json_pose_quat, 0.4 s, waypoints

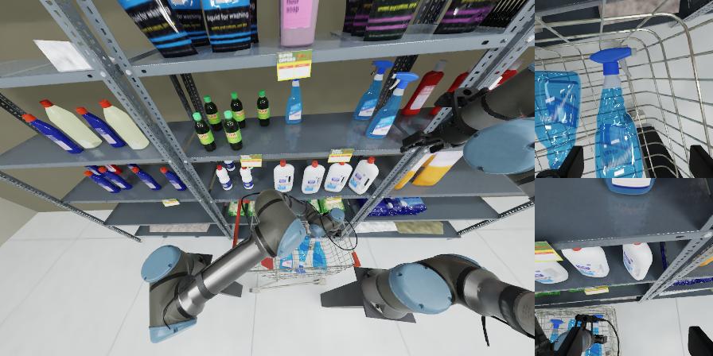R 373 -463 114, 43 -1 -90, -1 -100 1, 88. L 310 -308 -573, -1 -6 -100, -10 -99 6, 88. Camera -81 -12 479, 65 11 -75, 9 -99 -7
{"right": {"position": [0.373, -0.463, 0.114], "rotation": [0.004, 0.975, -0.003, 0.221], "gripper": 0.088}, "left": {"position": [0.310, -0.308, -0.573], "rotation": [0.030, 0.998, -0.051, -0.002], "gripper": 0.088}}

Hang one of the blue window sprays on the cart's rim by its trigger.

{"left": {"position": [0.277, -0.297, -0.695], "rotation": [0.025, 0.999, -0.045, 0.000]}}
